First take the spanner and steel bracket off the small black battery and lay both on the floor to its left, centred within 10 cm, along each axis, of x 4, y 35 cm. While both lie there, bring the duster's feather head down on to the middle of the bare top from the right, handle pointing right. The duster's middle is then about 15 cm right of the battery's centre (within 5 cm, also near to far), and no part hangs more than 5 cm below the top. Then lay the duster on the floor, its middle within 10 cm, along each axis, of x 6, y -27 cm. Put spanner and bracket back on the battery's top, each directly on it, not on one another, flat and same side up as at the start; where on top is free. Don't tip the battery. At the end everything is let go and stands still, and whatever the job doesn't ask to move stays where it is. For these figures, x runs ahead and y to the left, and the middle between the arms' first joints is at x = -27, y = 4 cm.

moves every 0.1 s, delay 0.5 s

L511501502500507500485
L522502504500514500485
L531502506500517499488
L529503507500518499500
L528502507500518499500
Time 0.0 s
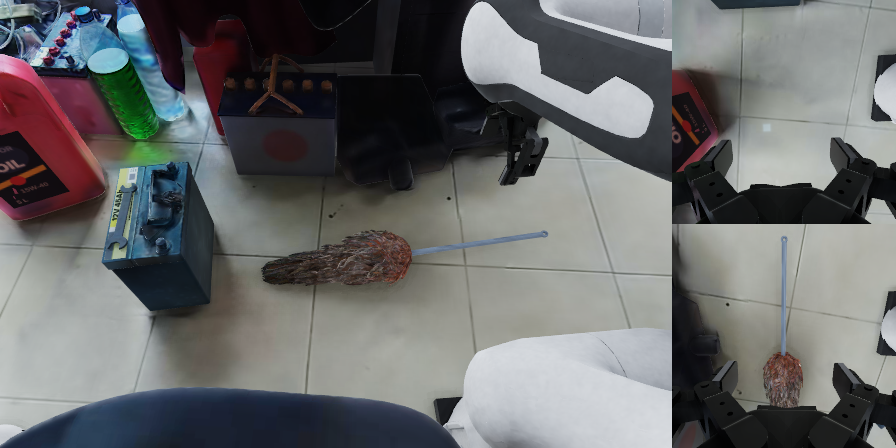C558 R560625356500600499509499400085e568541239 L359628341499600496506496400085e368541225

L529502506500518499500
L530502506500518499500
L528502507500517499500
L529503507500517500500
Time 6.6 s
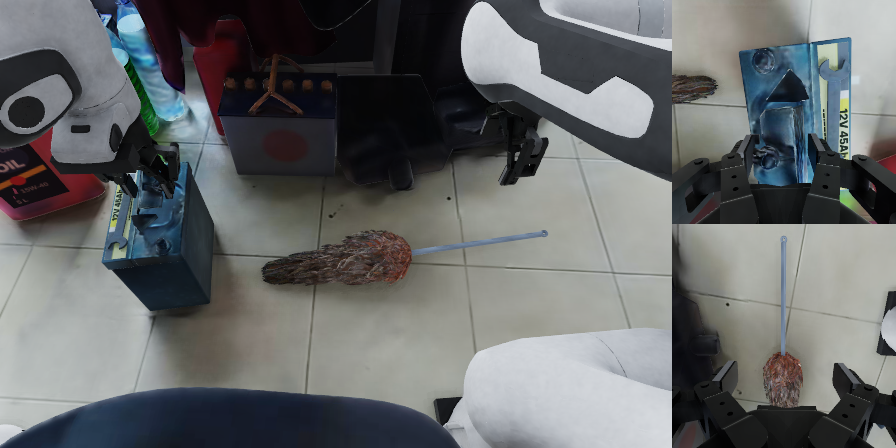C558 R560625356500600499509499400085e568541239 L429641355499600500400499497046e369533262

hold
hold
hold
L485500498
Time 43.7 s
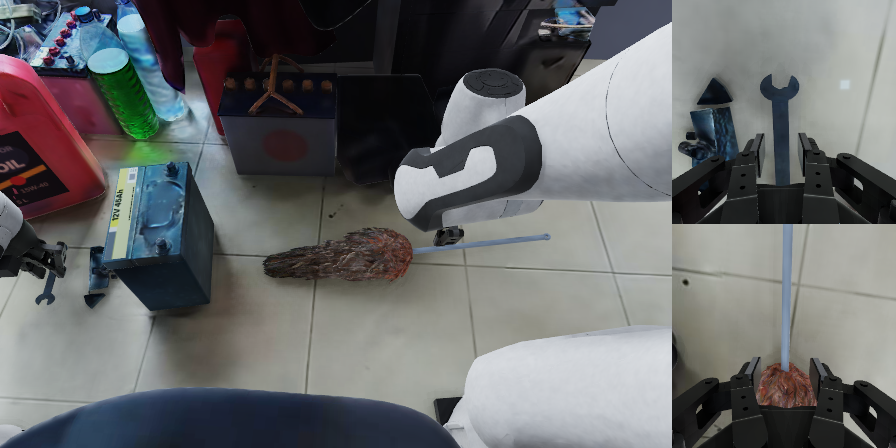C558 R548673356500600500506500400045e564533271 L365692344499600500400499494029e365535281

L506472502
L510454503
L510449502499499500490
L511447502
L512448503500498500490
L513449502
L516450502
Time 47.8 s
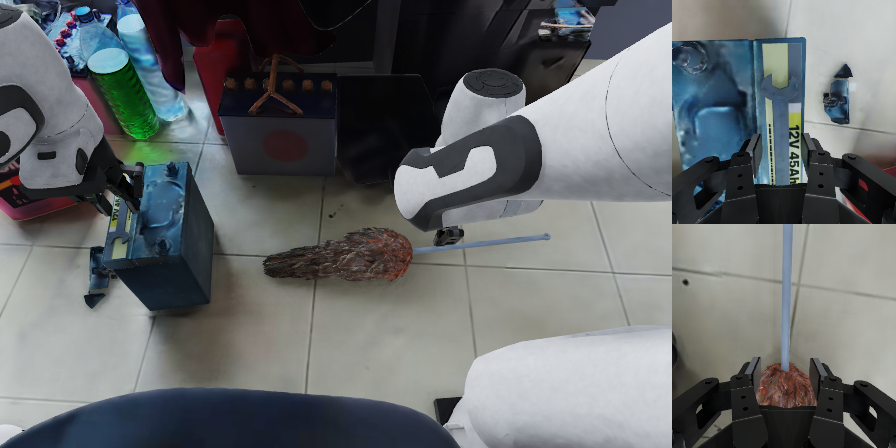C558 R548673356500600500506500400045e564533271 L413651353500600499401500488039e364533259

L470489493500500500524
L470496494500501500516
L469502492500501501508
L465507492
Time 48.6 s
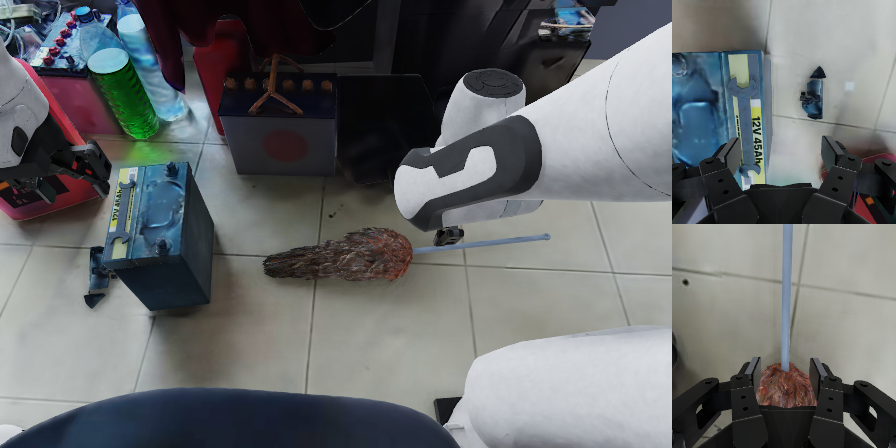C558 R548673356500600500506500400045e564533271 L401639350500600499401500489070e357534247

L489532499
L492535499
L494535501
L496534501
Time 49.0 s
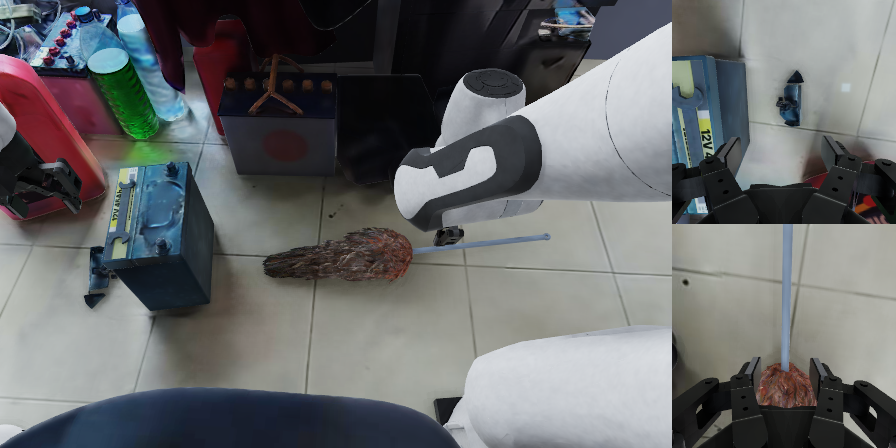C558 R548673356500600500506500400045e564533271 L389646347500600499401500489070e356535244

L498535501
L499533501
L500528502
L501524501
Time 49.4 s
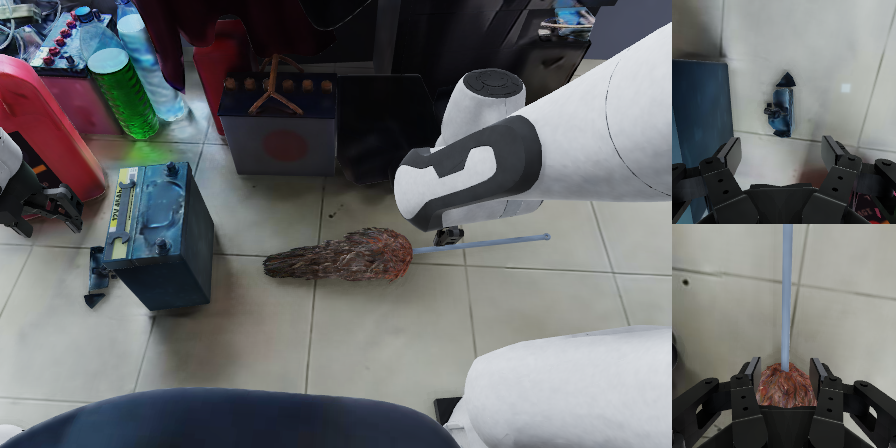C558 R548673356500600500506500400045e564533271 L385659346500600499401500489070e358534250

L501520501
L500514501
L500511501
L500510500
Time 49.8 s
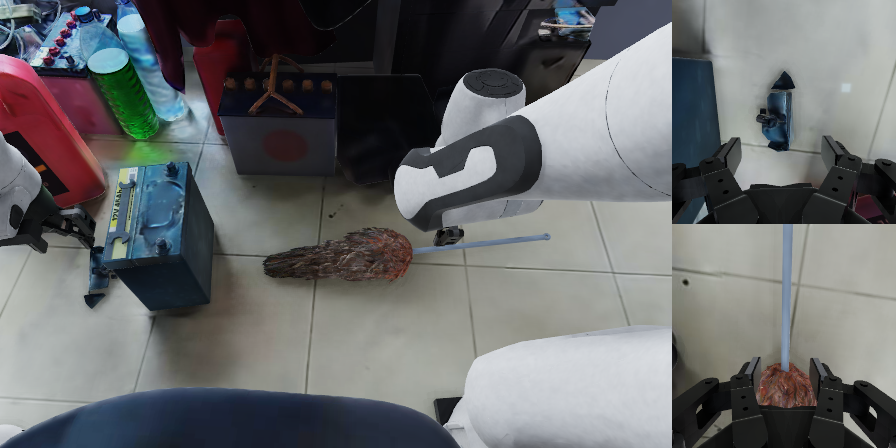C558 R548673356500600500506500400045e564533271 L383674346499600499401499489070e362533263

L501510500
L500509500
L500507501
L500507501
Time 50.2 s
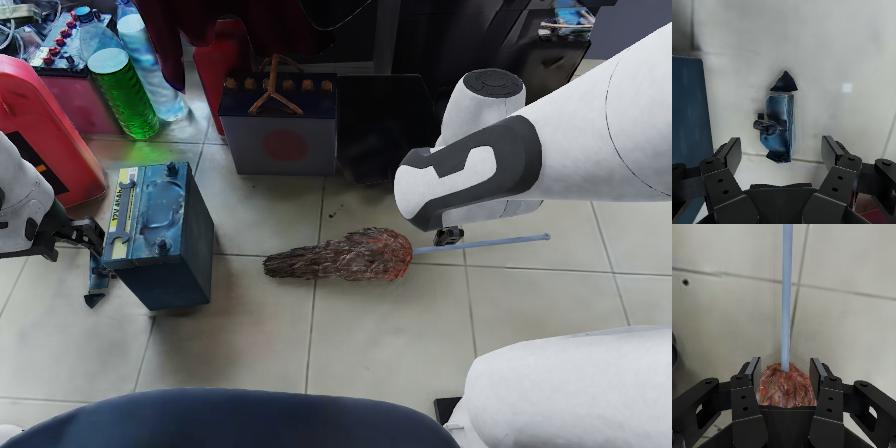C558 R548673356500600500506500400045e564533271 L384680346499600500401499489070e365533270

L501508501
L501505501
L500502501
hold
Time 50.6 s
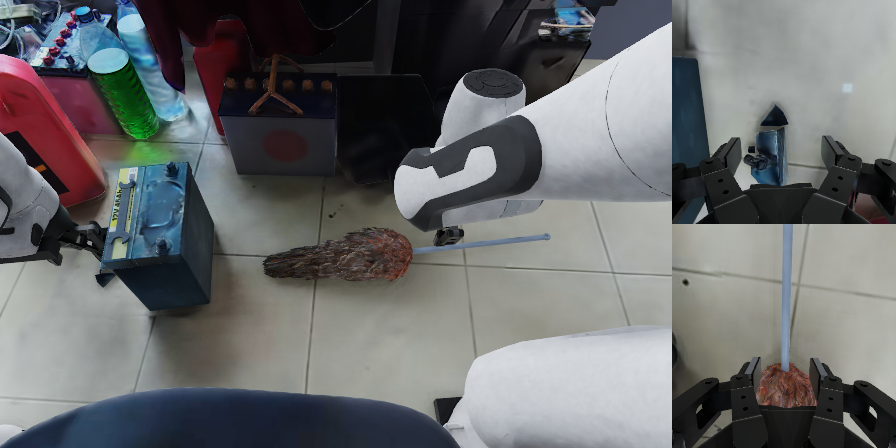C558 R548673356500600500506500400045e564533271 L383684346499600500401499489070e367534274

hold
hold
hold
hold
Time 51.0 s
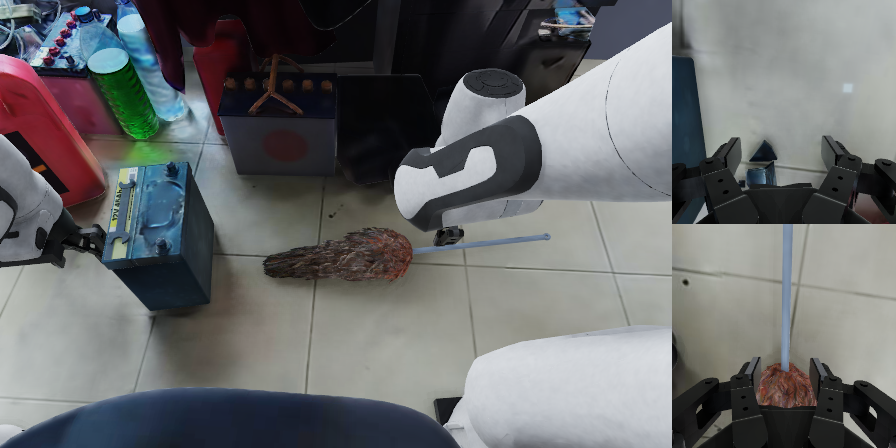C558 R548673356500600500506500400045e564533271 L384686346499600500401499489070e368534277

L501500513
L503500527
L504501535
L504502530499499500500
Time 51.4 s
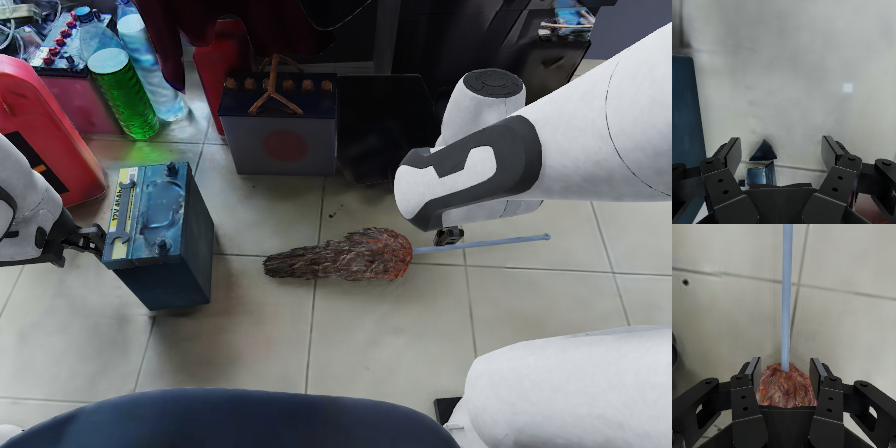C558 R548673356500600500506500400045e564533271 L384686346500600500401499489070e368535277

L502501523
L502501518
L501501514
L501502511
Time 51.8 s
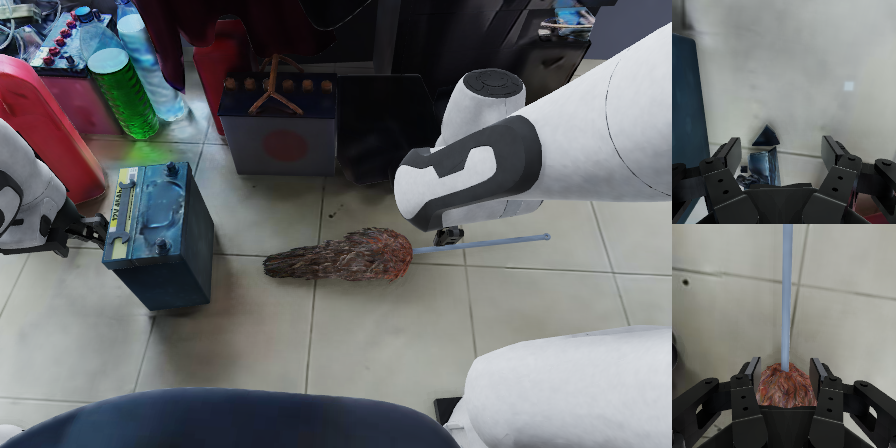C558 R548673356500600500506500400045e564533271 L384685353500600500401500489070e369535280

L501501510
L501501509
L501501508
L500501507
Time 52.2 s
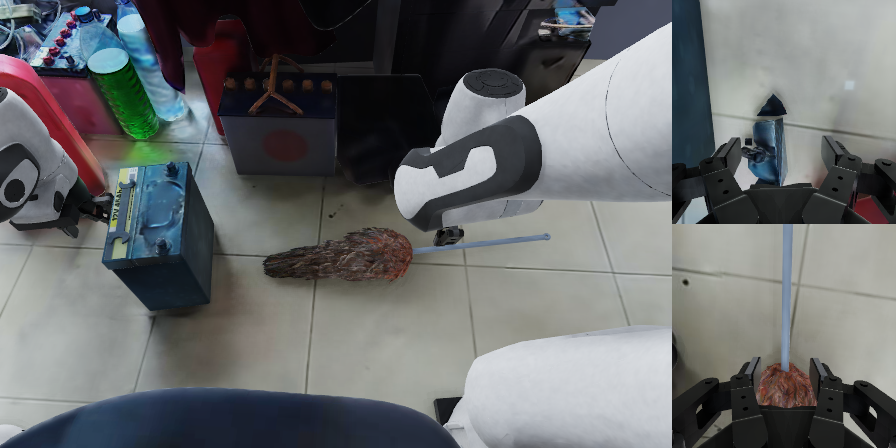C558 R548673356500600500506500400045e564533271 L385685363500600499401500488070e372537287

L500501507500499500500
L501501507
L501501504
L500502501
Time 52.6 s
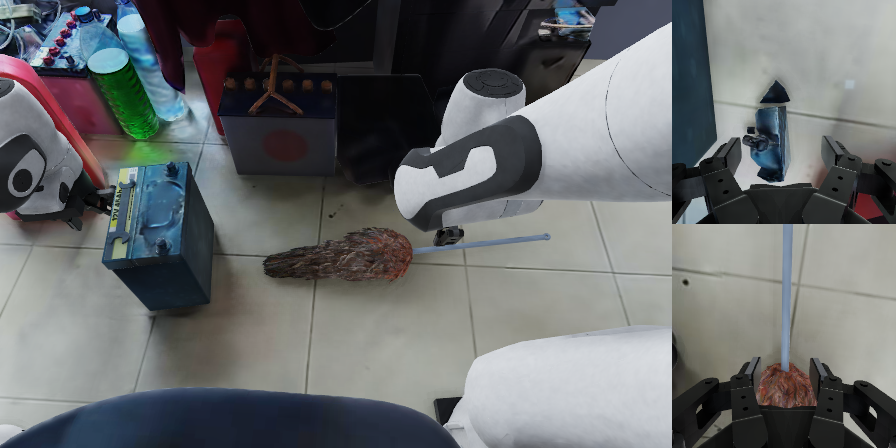C558 R548673356500600500506500400045e564533271 L386685367500600499401500488070e373538289

hold
hold
hold
hold
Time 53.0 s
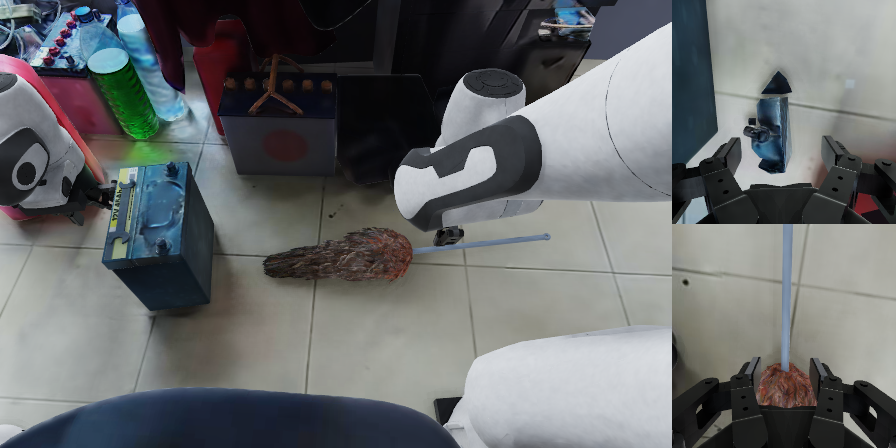C558 R548673356500600500506500400045e564533271 L386685369500600499401500487070e374539291

L503510501
L506519501
L505525501
L502523501
L499516501
L500514501
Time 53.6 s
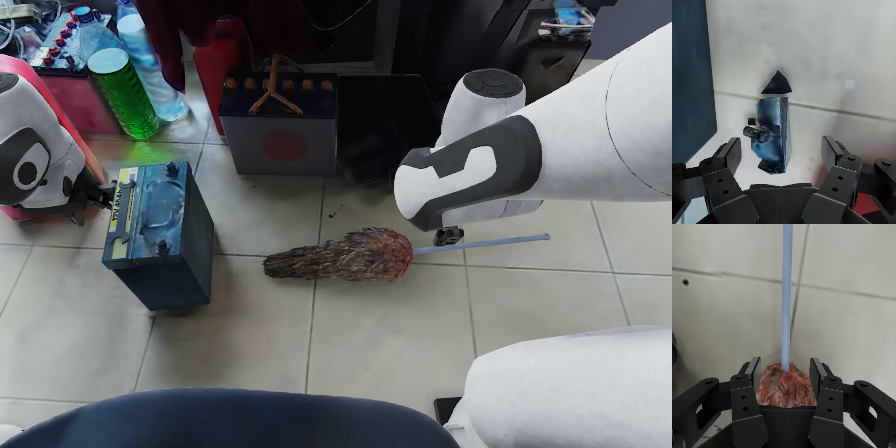C558 R548673356500600500506500400045e564533271 L386686369500600499401500487070e374540292

L501511501
L500510501
L500505501500500500460
L500502501500500500460
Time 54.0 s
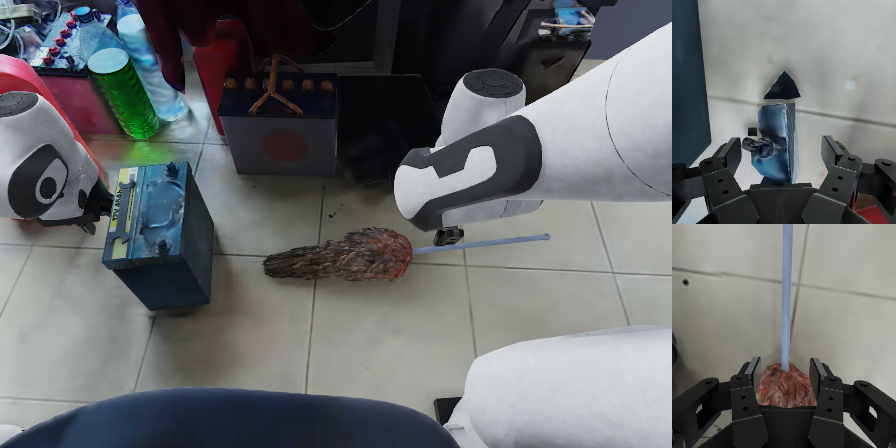C558 R548673356500600500506500400045e564533271 L387695369500600499401500487070e377543299

L500500501500500500460
L500500500500500500460
L500500499500500500460
L500500499500500500460
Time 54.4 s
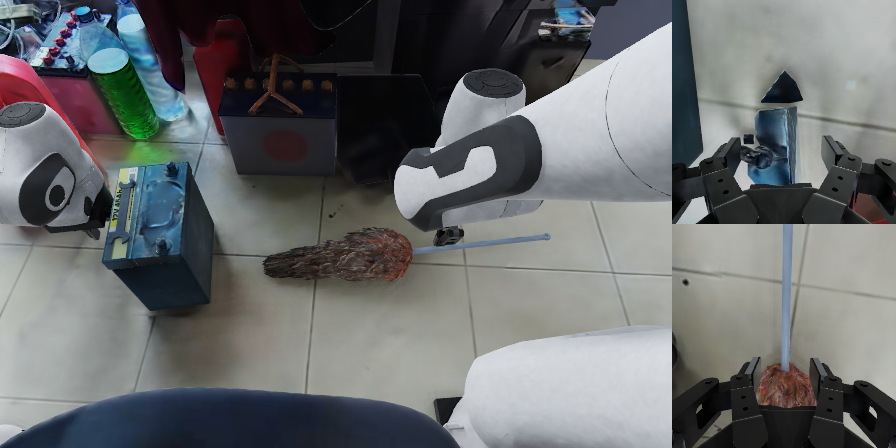C558 R548673356500600500506500400045e564533271 L387699369500600499401500487068e378546303

L500500499500500500460
L500500499500500500460
hold
hold
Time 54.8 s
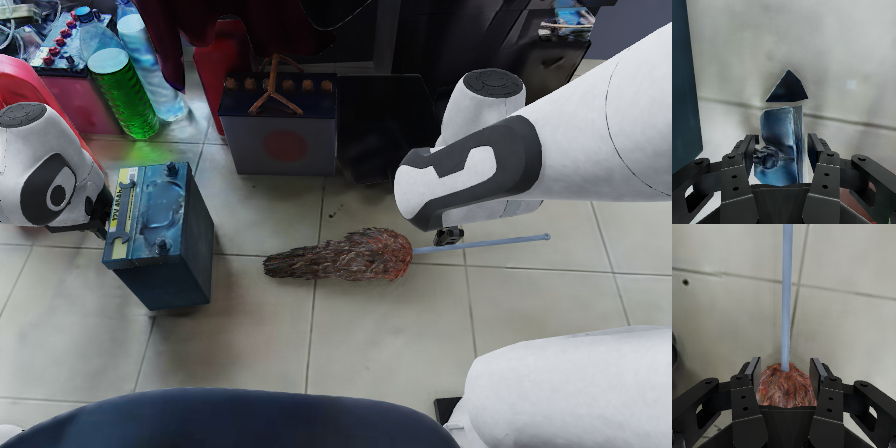C558 R548673356500600500506500400045e564533271 L388700370500600499401500487045e379546303

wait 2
L500490500
L500480500
L500472502
L499473502
L499487501
L499496501
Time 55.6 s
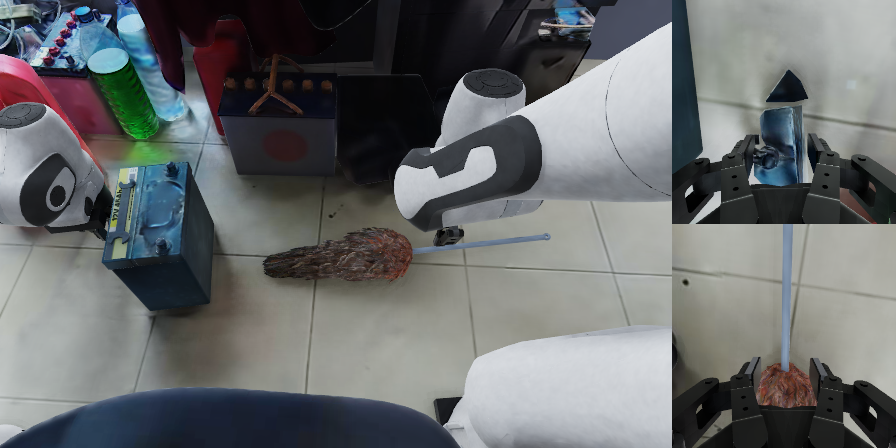C558 R548673356500600500506500400045e564533271 L388699369500600499401500487045e378545302

L500499502
L500498503
L500497503
L500498503
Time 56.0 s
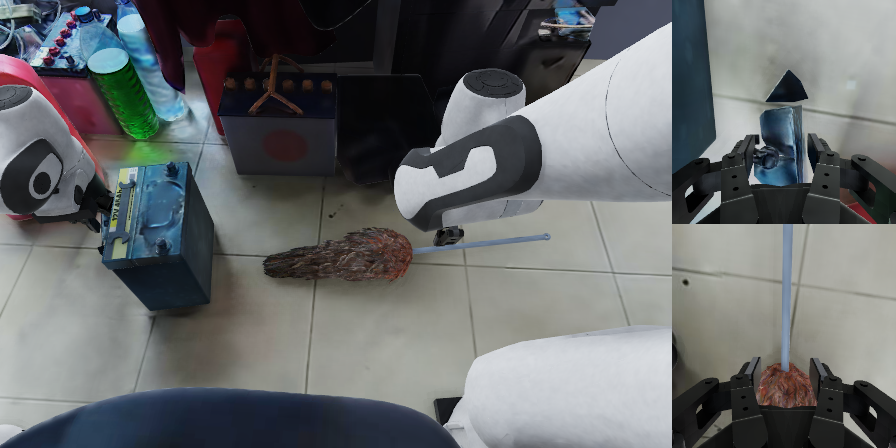C558 R548673356500600500506500400045e564533271 L388691369500600499401500487045e376542296

L500498502
hold
hold
hold
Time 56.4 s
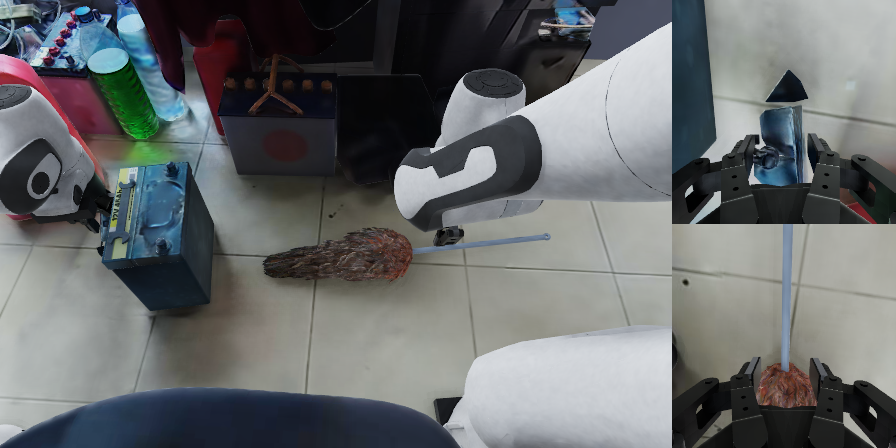C558 R548673356500600500506500400045e564533271 L388691369500600499401500487045e376541295

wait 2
L499485498
L497470495
L496451491
L495445489
L495445489
L496446490
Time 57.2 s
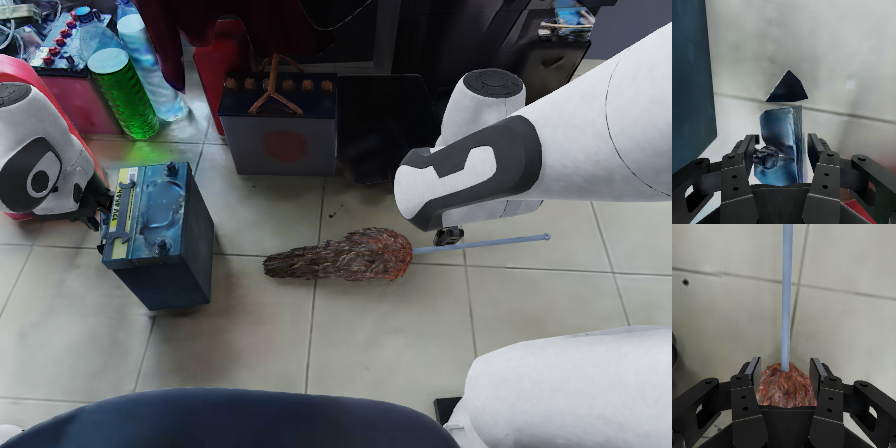C558 R548673356500600500506500400045e564533271 L388690369500600499401500487045e375540293

L499447489500501500490
L504446489
L517449488
L526454488
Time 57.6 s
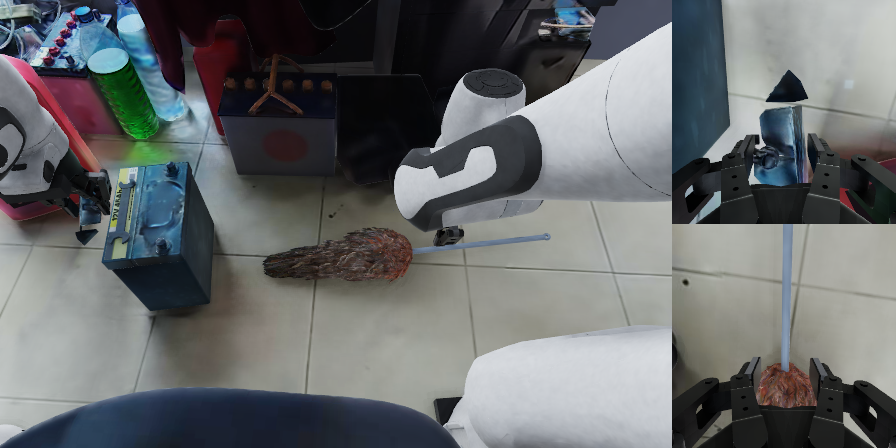C558 R548673356500600500506500400045e564533271 L386667366500600500401500487045e367535274

L535475491
L536492494
L536503496
L523501499
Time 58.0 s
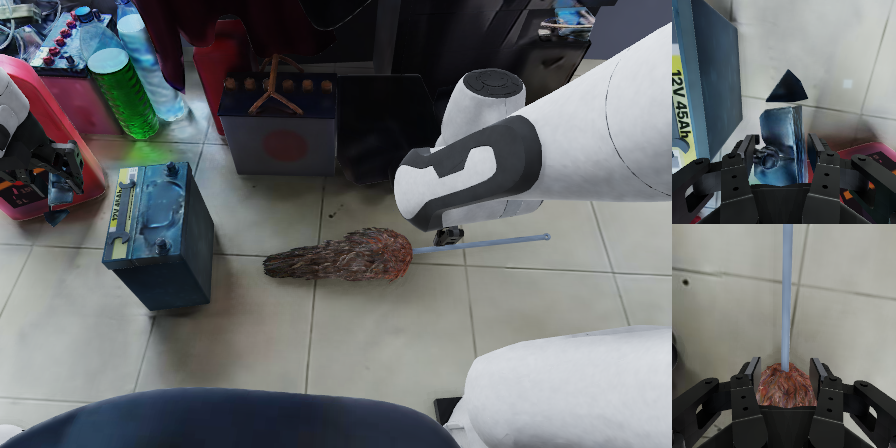C558 R548673356500600500506500400045e564533271 L387647362500600500401500488045e361533259

L524499499
L527502497
L540505496
L528503499
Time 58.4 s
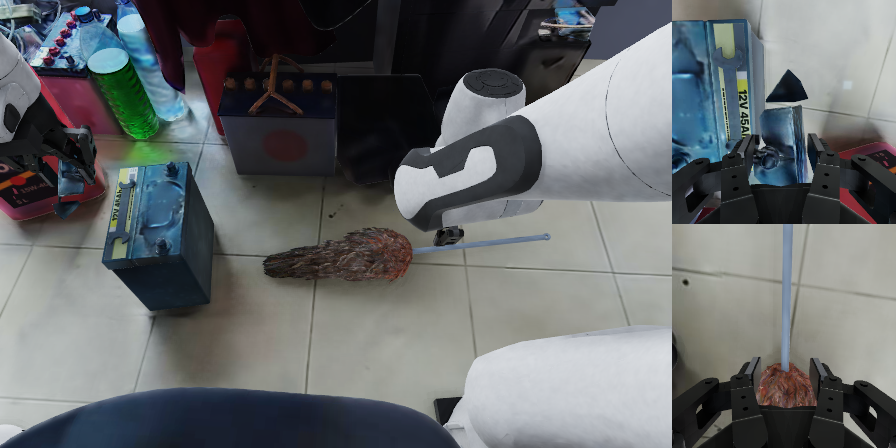C558 R548673356500600500506500400045e564533271 L400638358500600500401500488045e360533253

L521506500
L521508499
L528511497500501500490
L524509499
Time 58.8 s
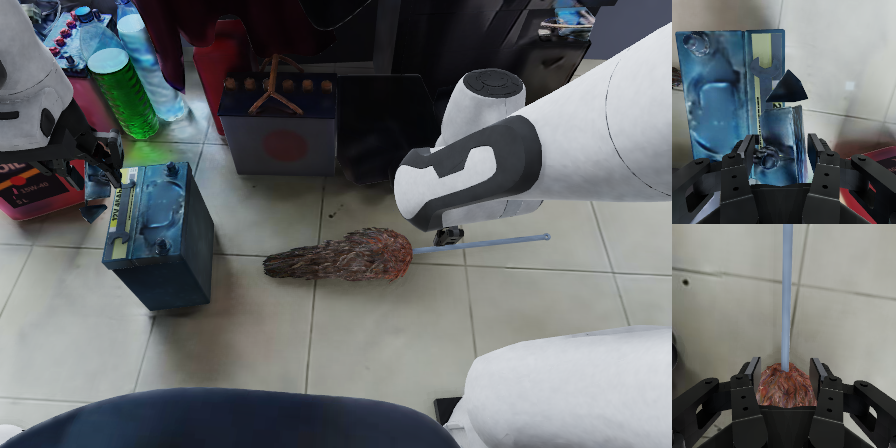C558 R548673356500600500506500400045e564533271 L411638356500600500401500488045e362533255

L514505501
L507507501
L506510500
L504511500
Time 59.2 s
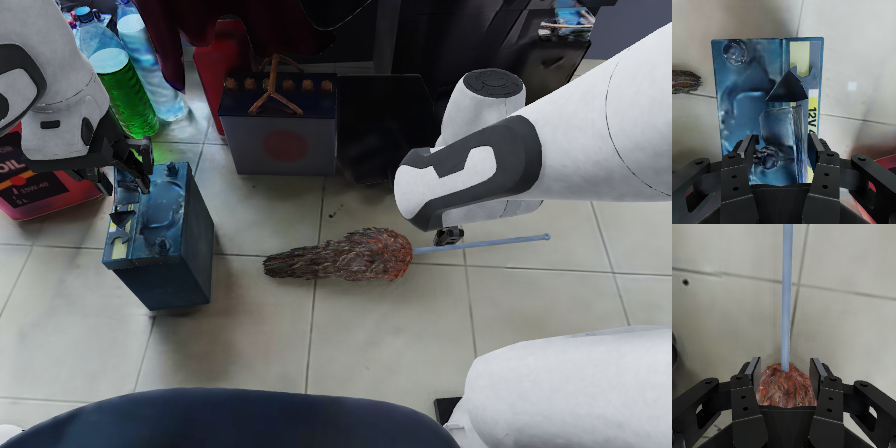C558 R548673356500600500506500400045e564533271 L421641355499600500401499488045e365533259

L504509500
L504507500
L504508500
L504508500
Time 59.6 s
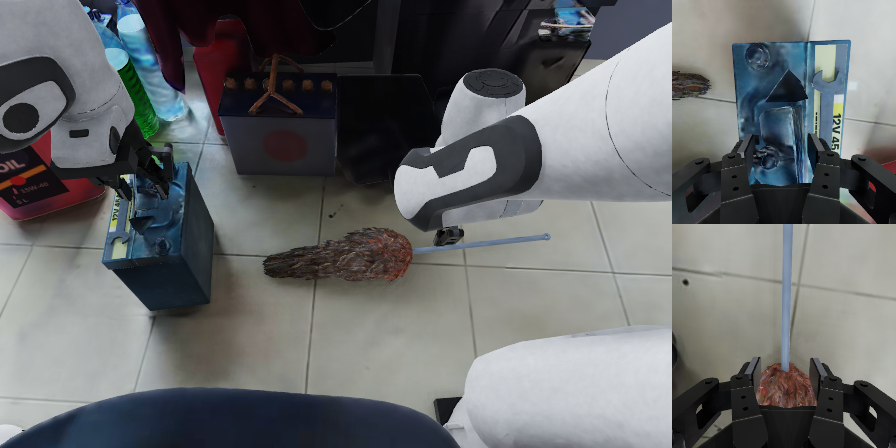C558 R548673356500600500506500400045e564533271 L426644355499600500401499488045e368533262

L503507500
L503503501
L503501501
L502500500
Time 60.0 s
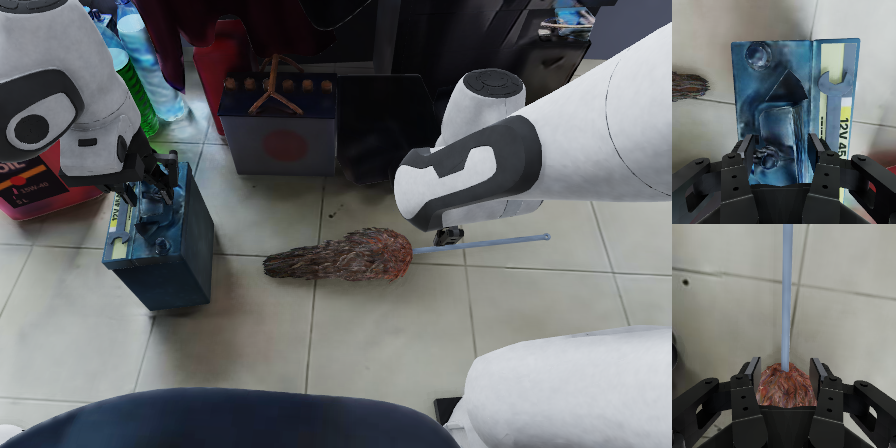C558 R548673356500600500506500400045e564533271 L427647355499600500401499488045e369533264

L502501500
L502501500
hold
hold
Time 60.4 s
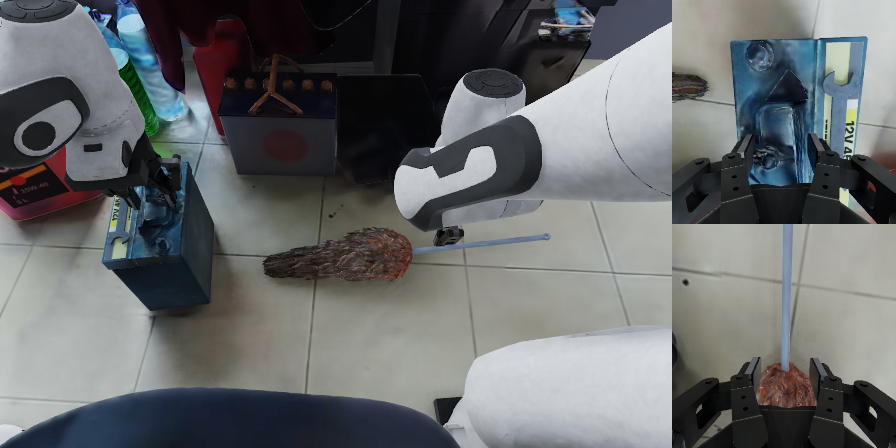C558 R548673356500600500506500400045e564533271 L427649355499600500401499488045e370533265

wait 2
L500500500500500500520
L500500500500500500520
L500500500500500500520
L500500500500500500514
L499490499499500500506
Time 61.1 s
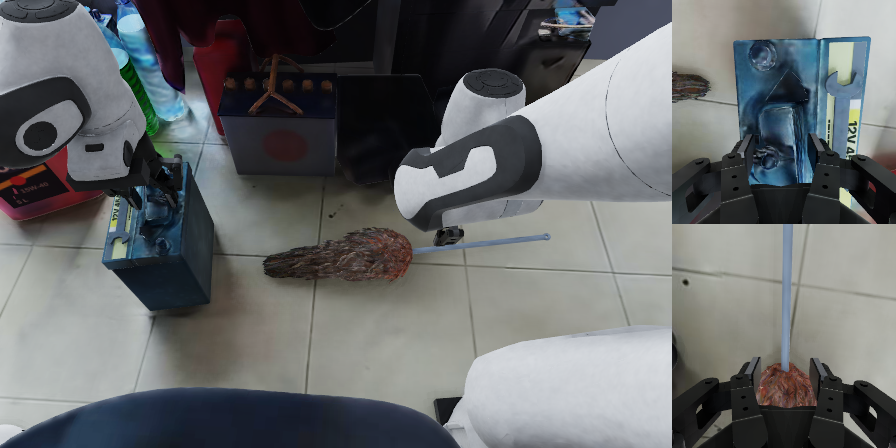C558 R548673356500600500506500400045e564533271 L428649355499600500401499488045e370533265

L499479499
L499464499
L499459499
L500466499
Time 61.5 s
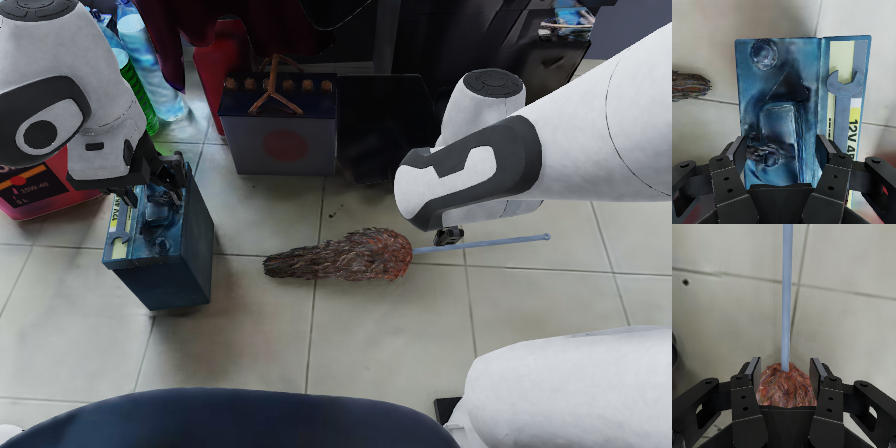C558 R548673356500600500506500400045e564533271 L428649355500600500401500488066e369533265

L500475500
L499490499
L499498499
hold
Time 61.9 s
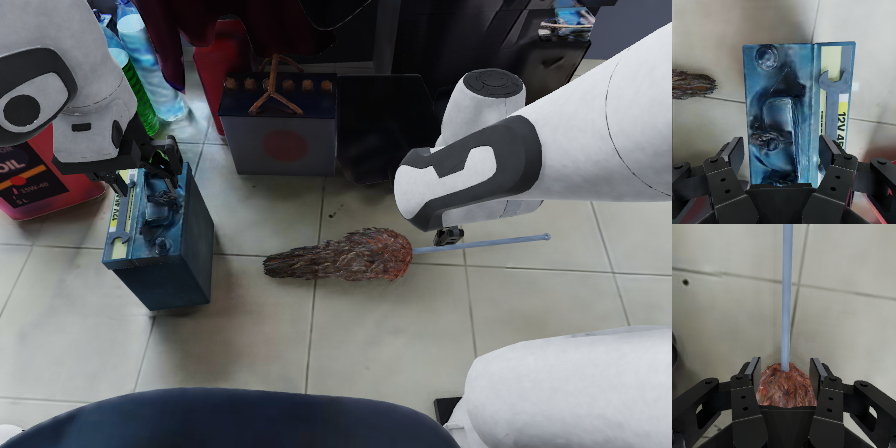C558 R548673356500600500506500400045e564533271 L428639355500600500401500488065e368533262

hold
hold
hold
hold
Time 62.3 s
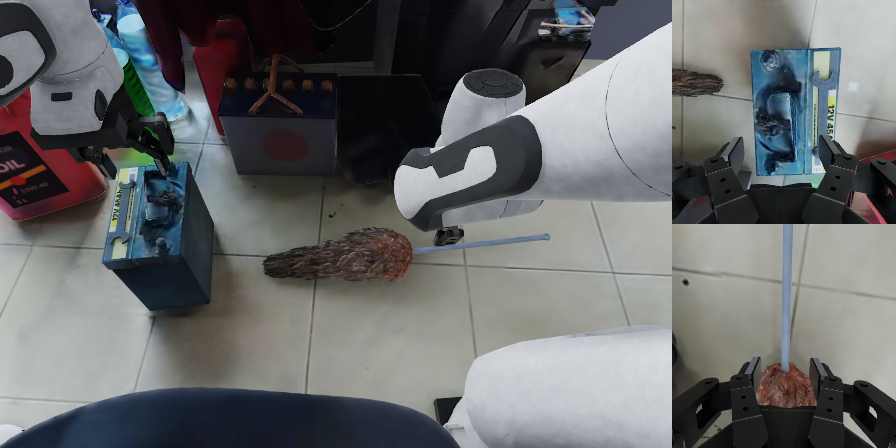C558 R548673356500600500506500400045e564533271 L428630355500600499401500488065e366533258

hold
hold
hold
hold
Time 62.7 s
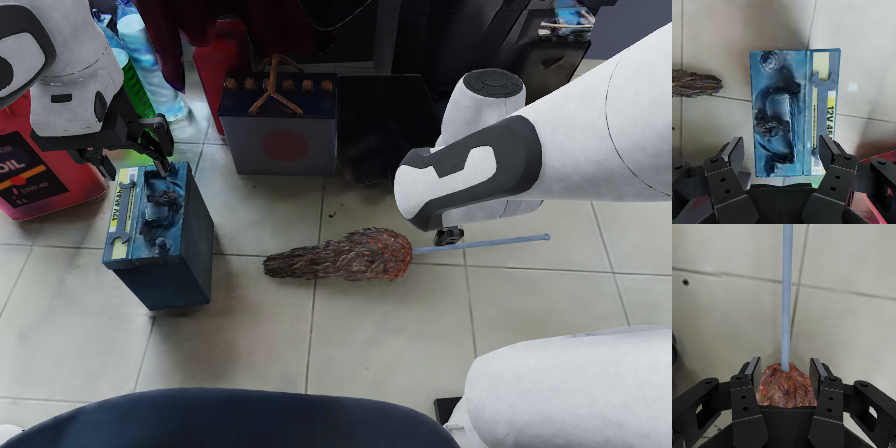C558 R548673356500600500506500400045e564533271 L428630355500600499401499488065e366533258

hold
hold
hold
hold
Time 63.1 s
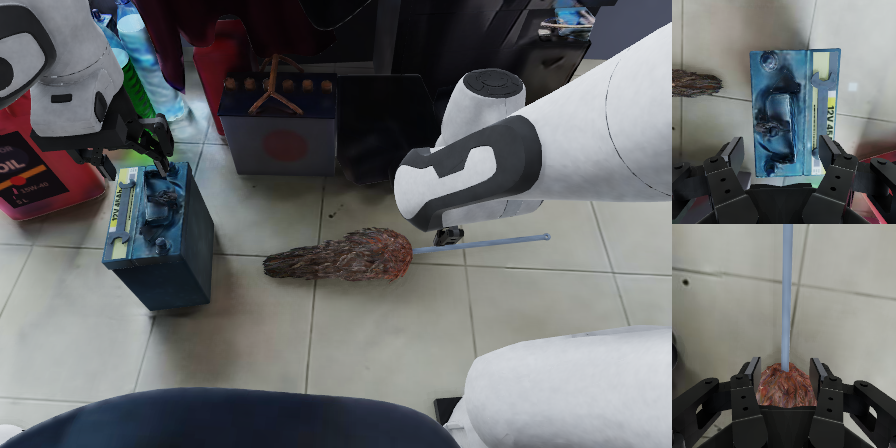C558 R548673356500600500506500400045e564533271 L428630355500600499401499488065e366533258

hold
hold
hold
hold
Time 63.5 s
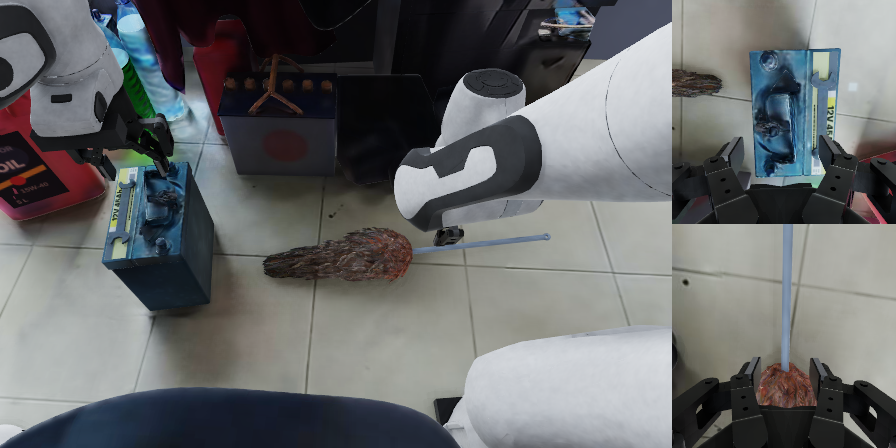C558 R548673356500600500506500400045e564533271 L428630355500600499401500488065e366533258

done
